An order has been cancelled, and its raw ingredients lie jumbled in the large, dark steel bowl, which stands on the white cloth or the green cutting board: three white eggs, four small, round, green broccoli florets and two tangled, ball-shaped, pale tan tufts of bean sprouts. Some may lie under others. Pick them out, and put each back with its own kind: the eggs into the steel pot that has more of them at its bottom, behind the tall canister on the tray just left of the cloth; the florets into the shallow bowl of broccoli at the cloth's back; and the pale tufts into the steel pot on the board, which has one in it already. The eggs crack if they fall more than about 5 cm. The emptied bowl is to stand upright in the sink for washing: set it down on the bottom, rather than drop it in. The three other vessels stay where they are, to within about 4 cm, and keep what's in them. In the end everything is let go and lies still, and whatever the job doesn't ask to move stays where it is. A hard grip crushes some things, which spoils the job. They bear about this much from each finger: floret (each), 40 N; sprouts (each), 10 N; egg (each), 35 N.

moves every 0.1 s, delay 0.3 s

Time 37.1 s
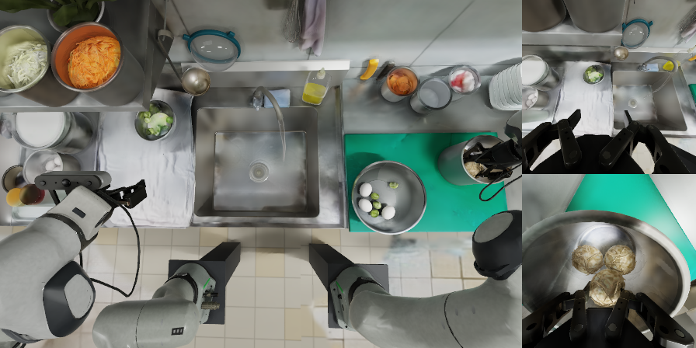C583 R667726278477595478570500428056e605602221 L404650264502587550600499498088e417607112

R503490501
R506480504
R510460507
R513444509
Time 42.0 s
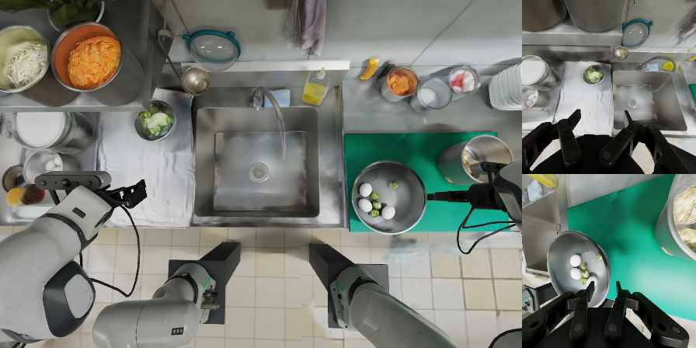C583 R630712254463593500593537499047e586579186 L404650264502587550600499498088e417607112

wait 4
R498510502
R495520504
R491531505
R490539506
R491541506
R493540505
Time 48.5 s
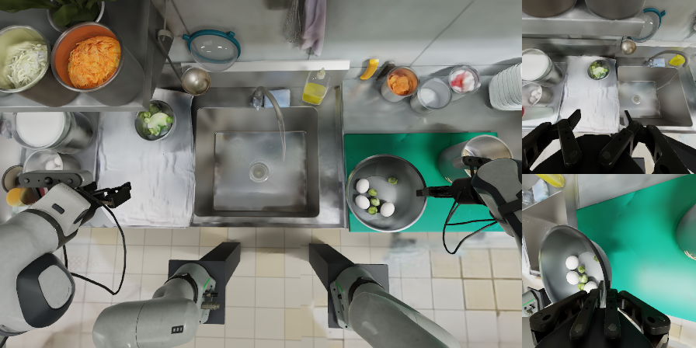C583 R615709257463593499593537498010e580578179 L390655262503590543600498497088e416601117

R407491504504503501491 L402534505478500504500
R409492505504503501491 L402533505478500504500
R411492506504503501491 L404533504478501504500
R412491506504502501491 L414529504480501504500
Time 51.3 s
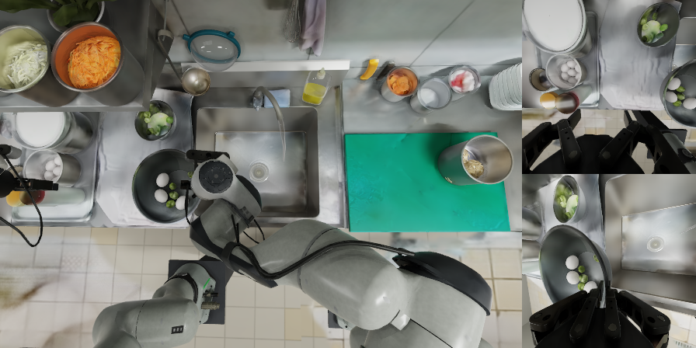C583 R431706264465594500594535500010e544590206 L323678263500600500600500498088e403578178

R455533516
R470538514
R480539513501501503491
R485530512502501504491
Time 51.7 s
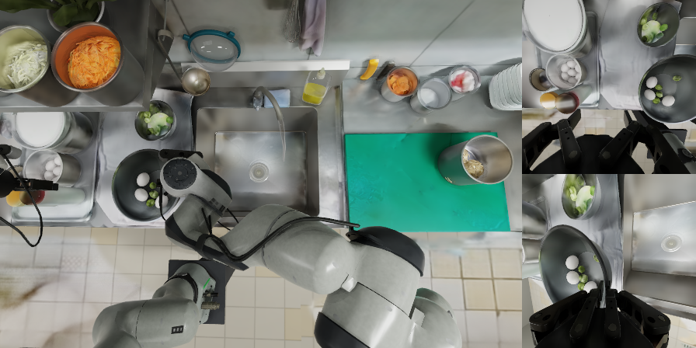C583 R412712265465594499594535499010e532601214 L323678263500600500600500498088e403578178

R487520511502501504491
R487511510502501504491
R489508508502501503491
R491511507
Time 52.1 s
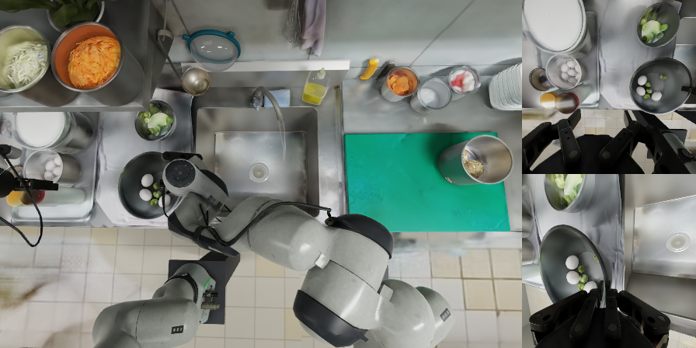C583 R409726266466594499594534499009e526609218 L323678263500600500600500498088e403578178

R492514506
R492512506
R492508506
R492504506
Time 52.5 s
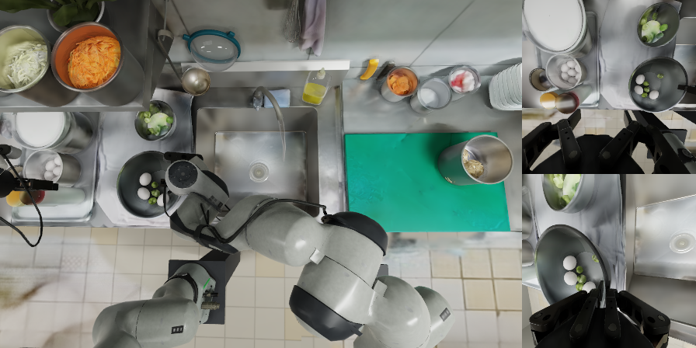C583 R408729267465594500594535499009e524611219 L323678263500600500600500498088e403578178

R493503505
R493502505
R494502505
R495502504
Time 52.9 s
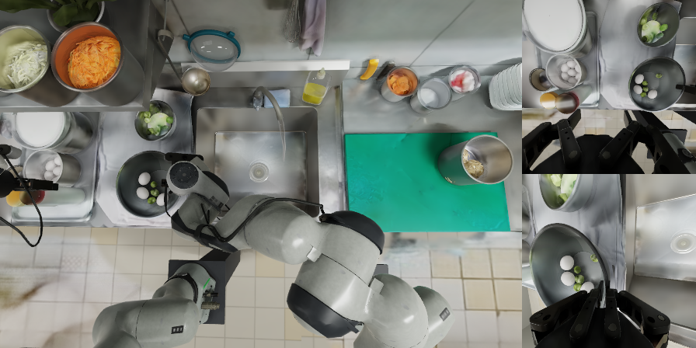C583 R408731267464593500593536499009e523613220 L323678263500600500600500498088e403578178

R497502503
R498502501
hold
R500502499
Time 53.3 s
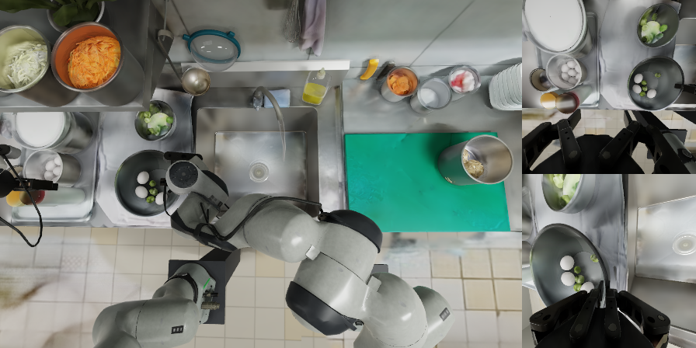C583 R406731268464593501593536499009e523614220 L323678263500600500600500498088e403578178

R501501498
R501501498
R501501498
R501501498
R501501498
R501501498
R501501498
R501501498499500500528
R501501498499500500528
R501501498499500500528
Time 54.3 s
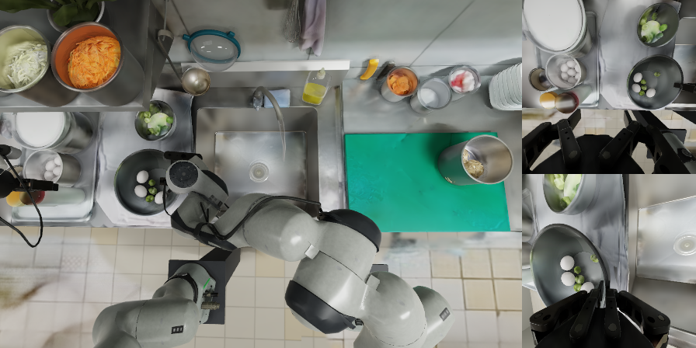C583 R406731269463593501593537498009e523614220 L323678262500600500600500498088e403578178

R501499499500500500517
R505486501500500500505 L508505502501503501500
R509474502 L516510504501506501500
R521458502 L532519505501511500500
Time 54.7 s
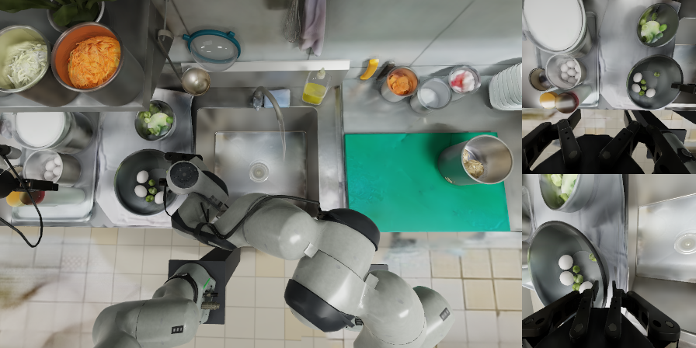C583 R406733268463593500593537498034e523615221 L323678262500600500600500498088e403578177

R534446500 L545525505502515500500
R558443498501499495500 L561534503503520499500
R579445495501498492500 L573539500504524498500
R596457494502498490500 L578542500504527498500
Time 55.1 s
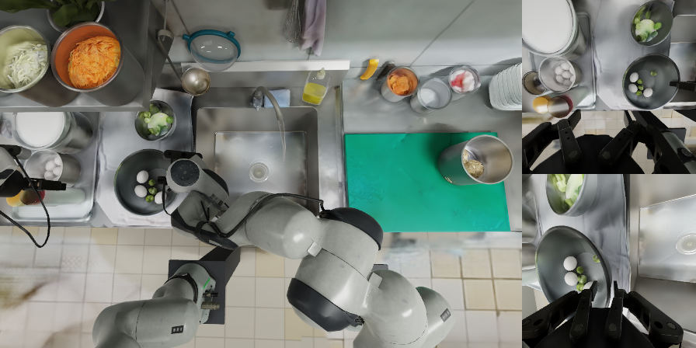C583 R406728270461592501592539497037e525613221 L329681264502600500600498492088e404578176

R605467493502498489500 L578543501504528499500
R609476492503499488500 L572543508503528501468
R609481492503499487500 L566544516502528503468
R607481492503499487500 L562545525500528506469
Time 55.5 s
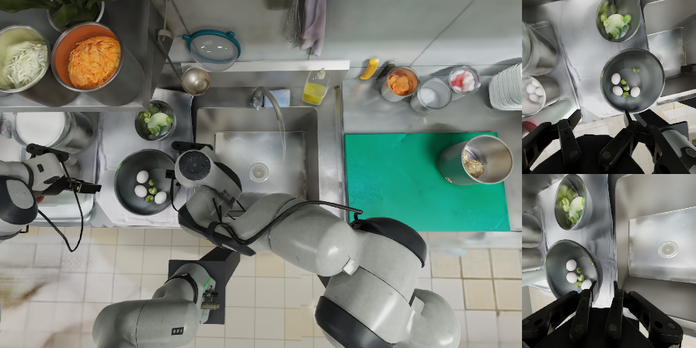C583 R422715274466594503594534498037e536600216 L351693265506600502595494470088e405578171

R606480493503499487500 L558546533499528508484
R606478495502500488500 L552551534498528508500
R605478495501500488500 L547555533497528508500
R605477496500500490540 L534559526497520506500
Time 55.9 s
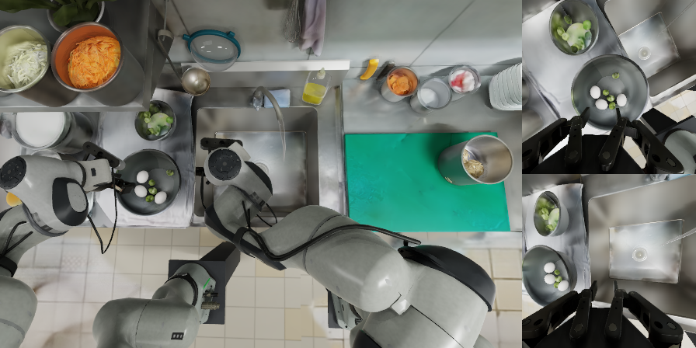C583 R451711276477597507597523500037e547589207 L373705270507600504584496445056e406578171

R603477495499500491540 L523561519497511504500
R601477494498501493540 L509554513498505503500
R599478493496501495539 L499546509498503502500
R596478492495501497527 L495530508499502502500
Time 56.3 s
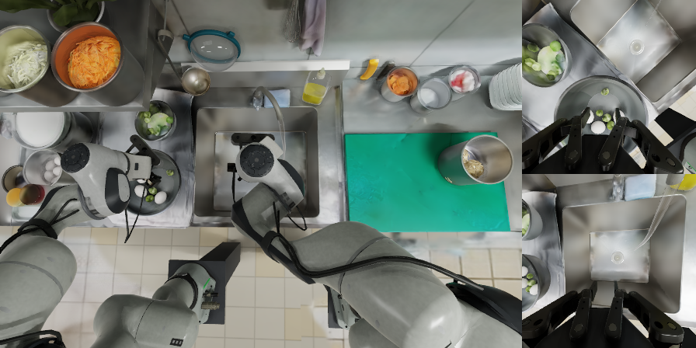C583 R479708279489599509599511500043e555582196 L389718278502600502568500427056e409578185

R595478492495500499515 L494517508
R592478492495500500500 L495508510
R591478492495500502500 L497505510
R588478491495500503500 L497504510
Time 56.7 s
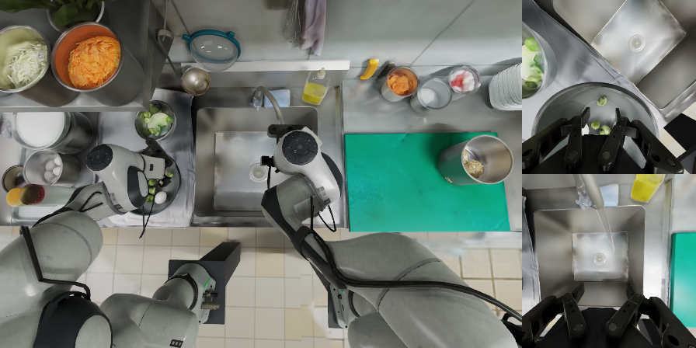C583 R508704283497600507600503499086e562579187 L391730278501600500566500425056e413580198

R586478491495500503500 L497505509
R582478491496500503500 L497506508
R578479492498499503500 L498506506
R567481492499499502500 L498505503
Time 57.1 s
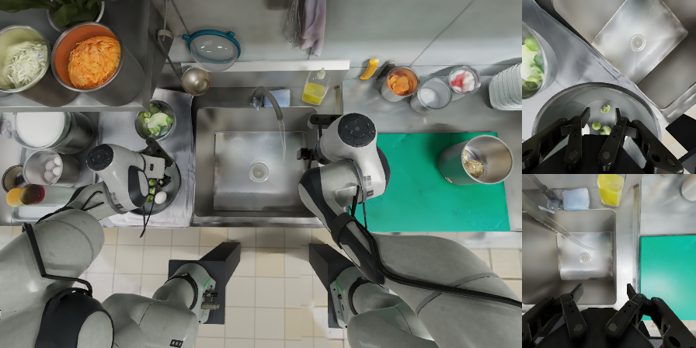C583 R537700286500600502600500498088e567578182 L391730279501600501566500424056e413581199

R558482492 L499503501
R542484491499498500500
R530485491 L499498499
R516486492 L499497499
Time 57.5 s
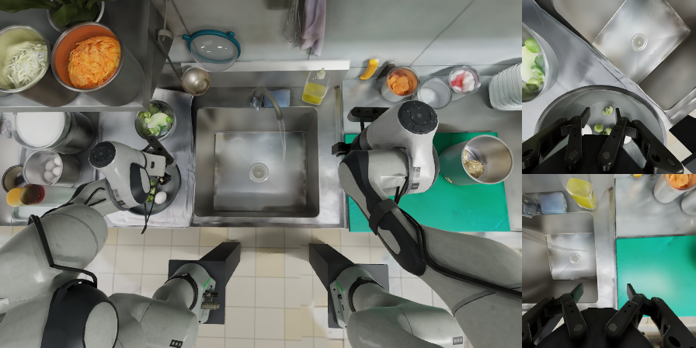C583 R561697288500600500600500497088e571577180 L391732281500600500565500424056e414581202

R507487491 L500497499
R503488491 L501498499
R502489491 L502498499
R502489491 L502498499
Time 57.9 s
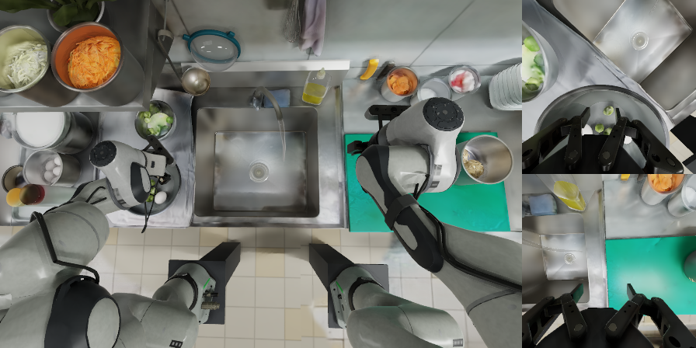C583 R571696289501600500600499497088e572577179 L390732281500600500565500424056e414582203

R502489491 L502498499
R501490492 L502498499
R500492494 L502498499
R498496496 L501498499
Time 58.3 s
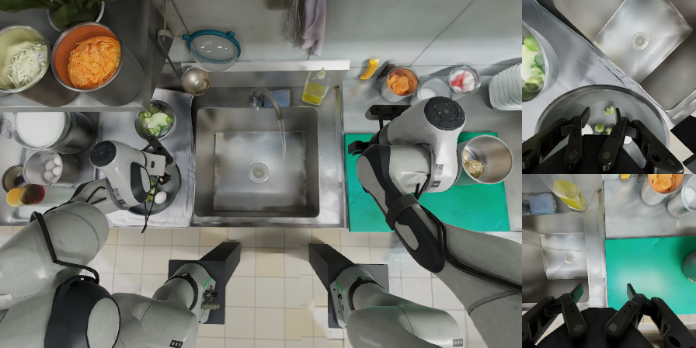C583 R571696288501600500600499498088e572577179 L390732281499600500565500424056e414582203

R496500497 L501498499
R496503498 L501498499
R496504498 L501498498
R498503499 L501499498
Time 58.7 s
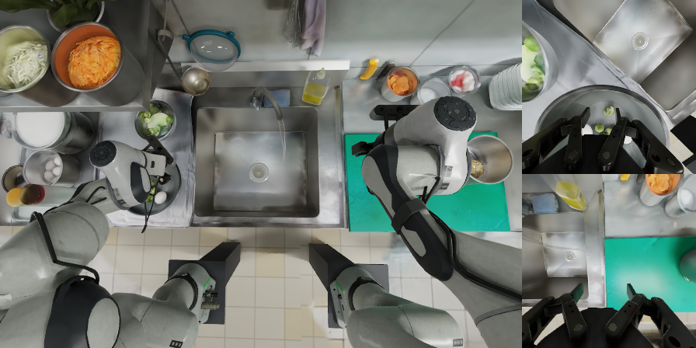C583 R572692287500600500600500499088e572577176 L390732281500600500565500424056e414582203

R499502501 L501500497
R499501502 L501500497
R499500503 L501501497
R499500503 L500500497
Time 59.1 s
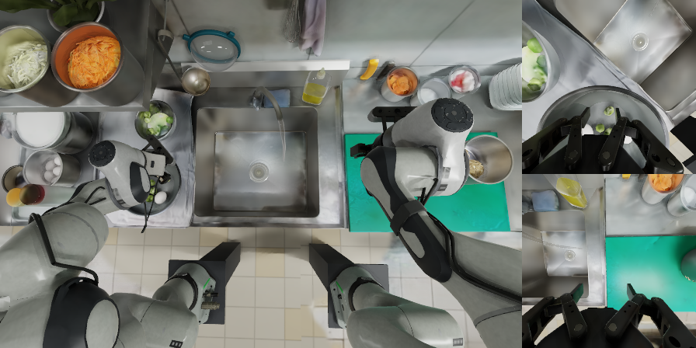C583 R572693286500600499600500499088e572577176 L390732282500600501565501424056e414582202

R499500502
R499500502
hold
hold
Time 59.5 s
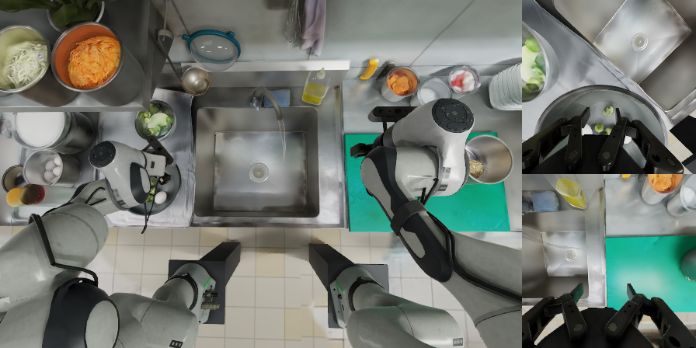C583 R572693286500600499600500499088e572577176 L390732281500600501565500424056e414581202

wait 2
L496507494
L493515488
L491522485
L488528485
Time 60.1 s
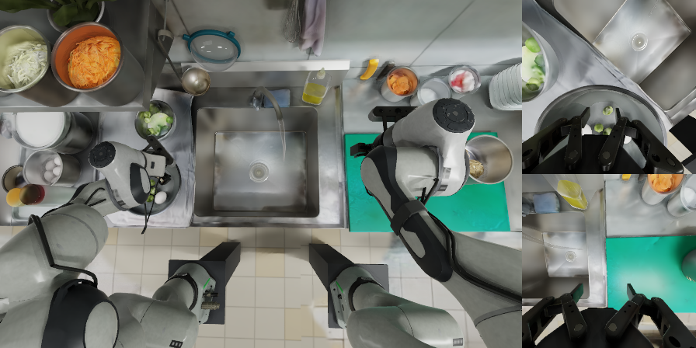C583 R571693286499600500600501499088e572577176 L391732281500600501565500424056e414581202

L488531490
L490534495
L492534500
L493534503499500503500
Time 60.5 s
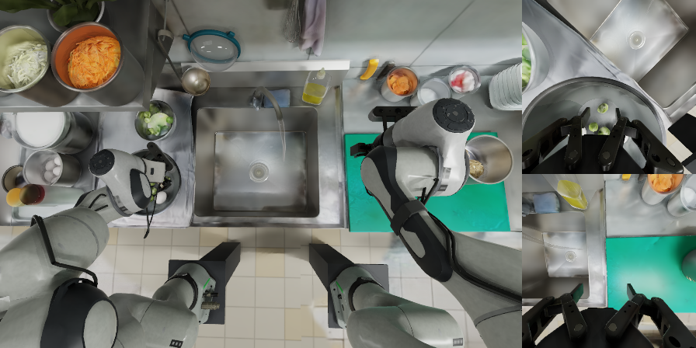C583 R571693286499600500600501499088e572577176 L390735276502600500565499424056e413581202

L493528504499500503500
L493521506
L493514508
L494510509
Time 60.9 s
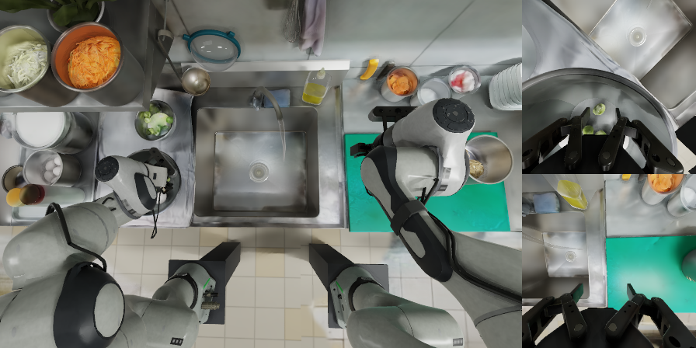C583 R571693286499600500600501499088e572577176 L389742273502600501565499424056e414584208

L494509509
L494509509
L494509507500499502460
L496508505500499501460
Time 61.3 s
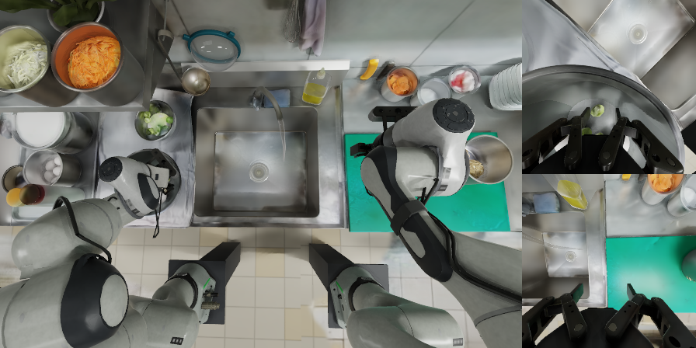C583 R571693286499600500600501499088e572577176 L389744273501600500565499424056e415585210

L498506503500500501460
L499503501500500500469
L500499500500500500480
L500499499500500500480
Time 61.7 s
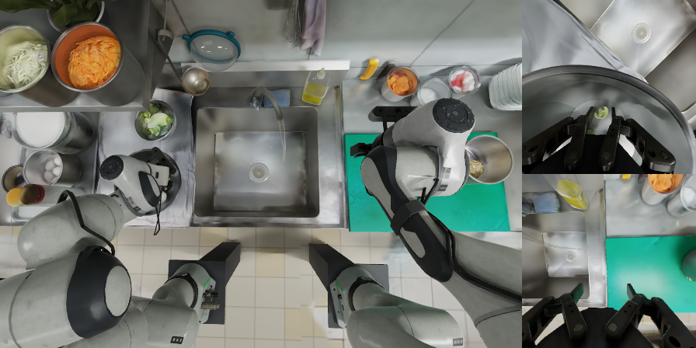C583 R571693286499600500600501499088e572577176 L388746275500600500565500424034e415586213

L500489499500500500480
L500479499
L500459499
L503440498
L507426505501497499490
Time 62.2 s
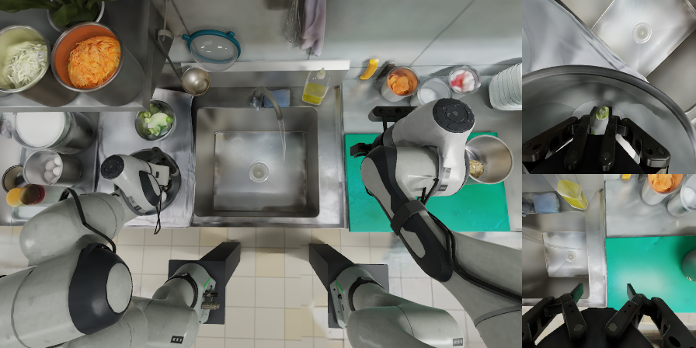C583 R571693286499600500600501499088e572577176 L387746275500600501565501424028e415586213

L509419511503495498490
L509433518509485499490
L506451522514476501490
L503472527517470502490
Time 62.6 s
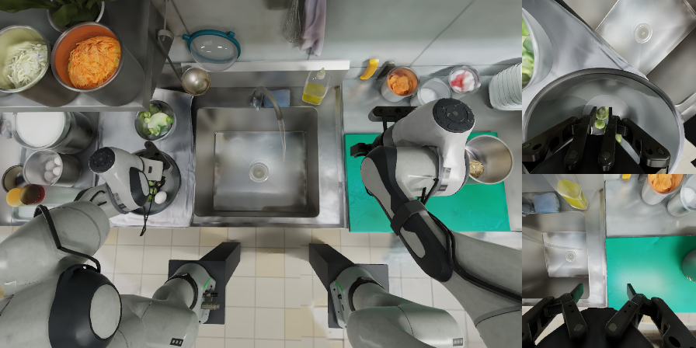C583 R571693286499600500600501499088e572577176 L385737278498600500565501424028e414583206

L502486531519468503490
L503494535521467501490
L502498539521467500490
L499501543522468497490
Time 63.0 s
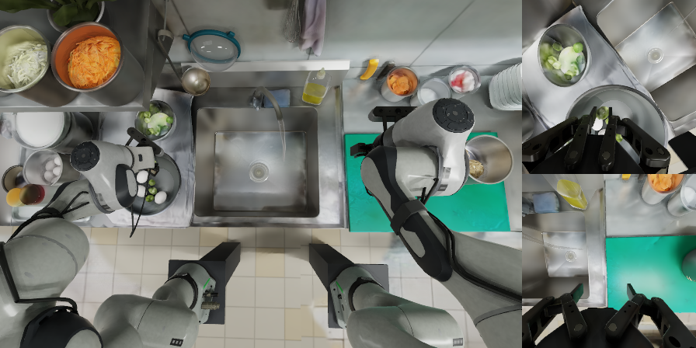C583 R571693286499600499600501499088e572577176 L384720288496599512578511439028e411579193

L496502547523469494490
L493503553524470491490
L492504558524470488490
L495508558523472486490
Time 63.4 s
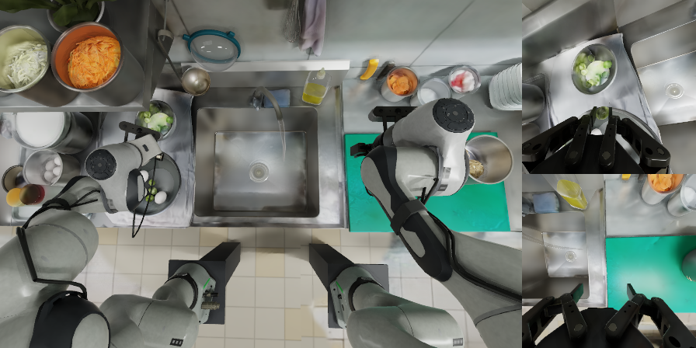C583 R572693286499600500600501499088e572577176 L385718302487593534595522477028e412581199

L496512556522474484490
L494521556515482486490
L492528557509489489490
L491533555505494493490
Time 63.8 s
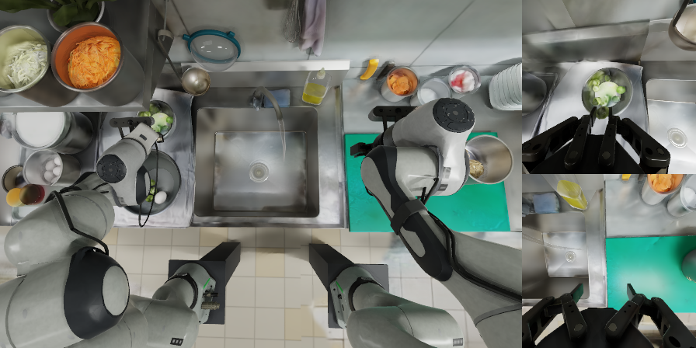C583 R572693286499600500600501499088e572577176 L382719318483583553599513510028e414587214

L493536553503497495490
L497532543503499497490
L501527534502500498490
L503514522
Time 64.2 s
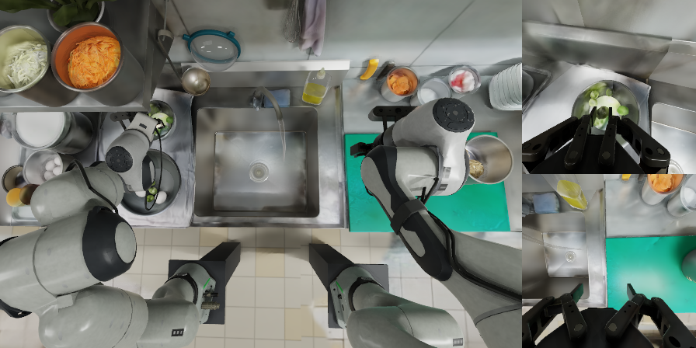C583 R572693286499600500600500499088e572577176 L378728332484580558597503523028e410598229

L504502514
L504493508
L504489505
L505489503
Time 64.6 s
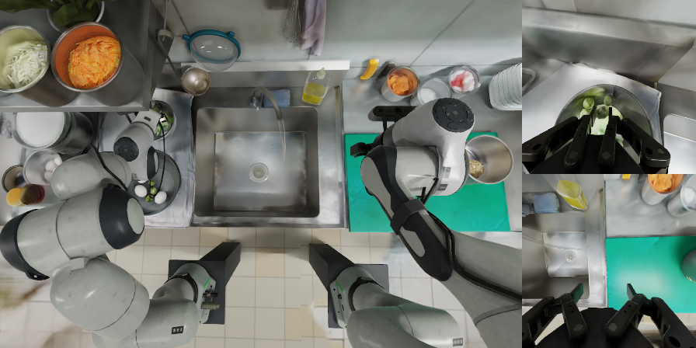C583 R571693286500600500600500499088e572577176 L376738340484580558597502524028e408607238

L505490502
L505491501
L503492499
L501493498
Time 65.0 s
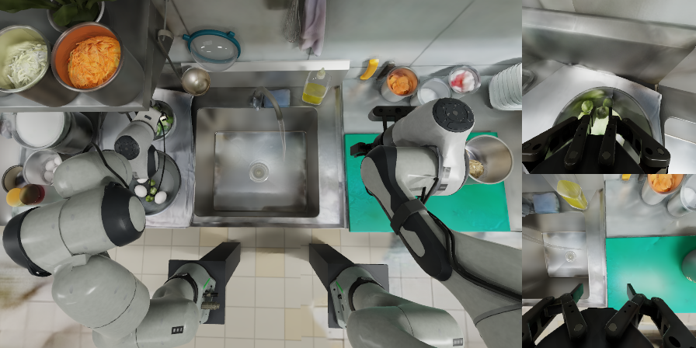C583 R571693286500600500600500499088e572577176 L377739342484579559597501524028e408608239

L500495497
L500498496
L500500495
L500502494
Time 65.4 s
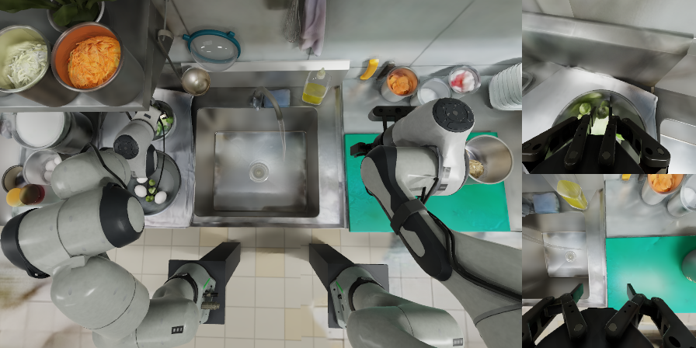C583 R571693286500600500600500499088e572577176 L377737343485578560597500524028e408608238

L500502495
L500501496
hold
hold
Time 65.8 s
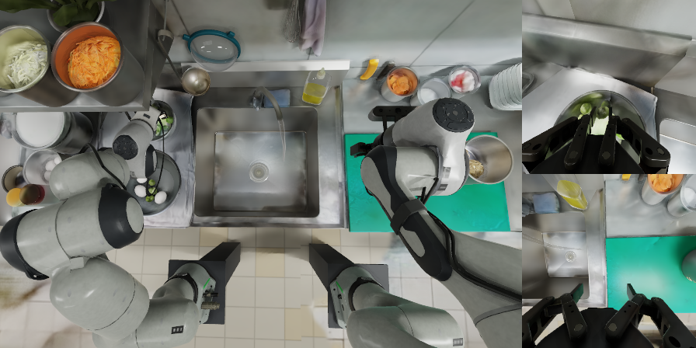C583 R571693286500600500600500499088e572577176 L377736343485578560597500524028e408607238

hold
hold
hold
hold
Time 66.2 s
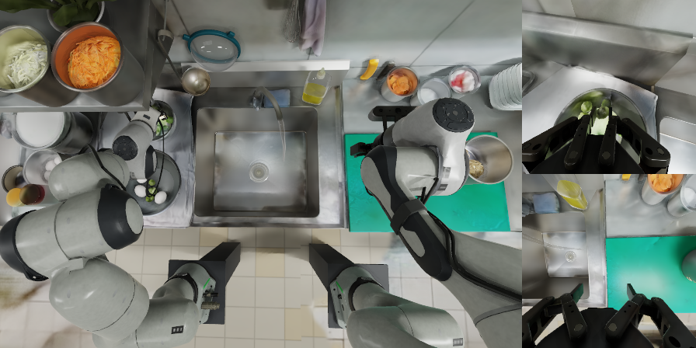C583 R571693286500600500600500499088e572577176 L377736342485579560597500524028e408607238

hold
L501500501500500500514
L501500501500500500514
L501500501500500500514
L501501501500500500507
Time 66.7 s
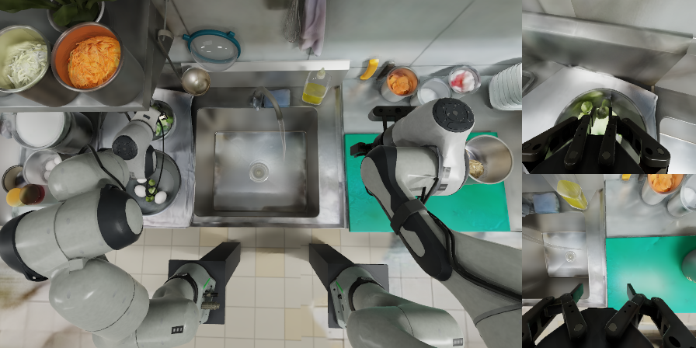C583 R571693286500600500600500499088e572577176 L377736342485579560597500524028e408607238

L502492494
L503484488
L505470473
L506458460500500501500
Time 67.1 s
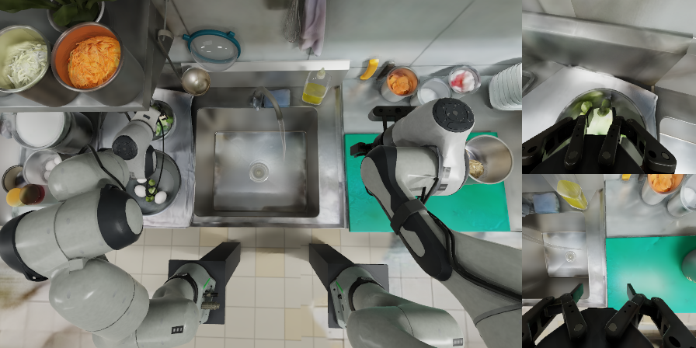C583 R571693286500600500600500499088e572577176 L377736342485579560597500524042e408607238

L505452436494498500500
L504451417488495499500
L499460402481491496500
L496468395476488493500
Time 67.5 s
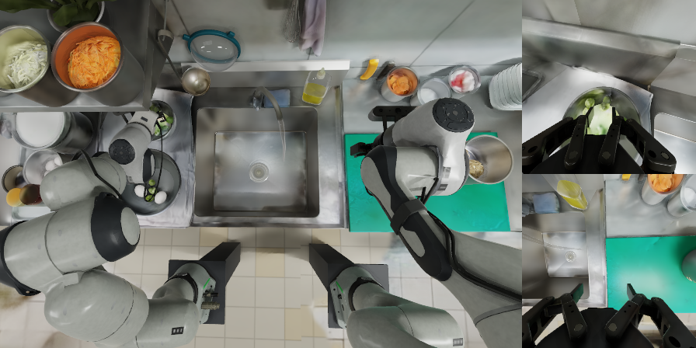C583 R571693286500600500600500499088e572577176 L378730336485579559597500525041e409600231

L494476398475486489500
L492480405476484486500
L491485416477484484500
L488488424477484484500
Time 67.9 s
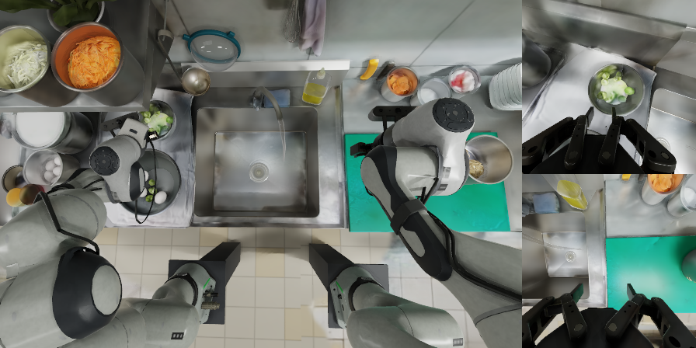C583 R571693286500600500600500499088e572577176 L377720309483590540594503534041e411585209

L487498440481486487500
L488507454485489490500
L492525474492493494500
L496540487497497496500
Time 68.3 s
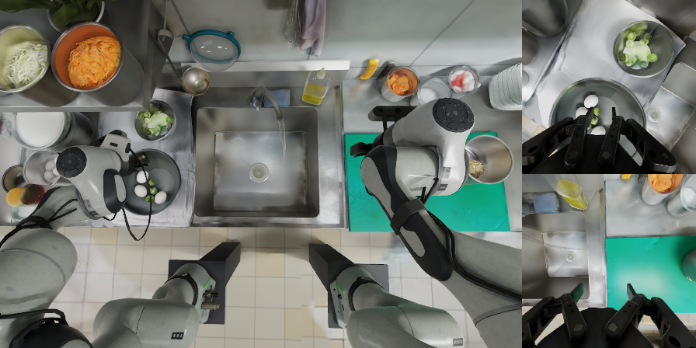C583 R571693286500600500600500499088e572577176 L375716281493599510586501550041e409578188

L497544497
L494543505
L491531510
L491519513
